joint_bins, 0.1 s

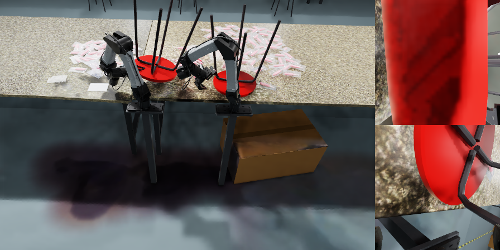R joints 70 100 63 -88 31 58, 139 -126 114, 31 -64 -70, 25 -66 71, 97. L joints 52 111 51 -92 64 68, 217 291 129, 47 -86 -20, 4 -20 98, 25. Camera -1225 3 1098, 71 0 -70, 2 -100 2

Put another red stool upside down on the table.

128 128 128 128 128 129 254 126 127 128 129 128 127 0
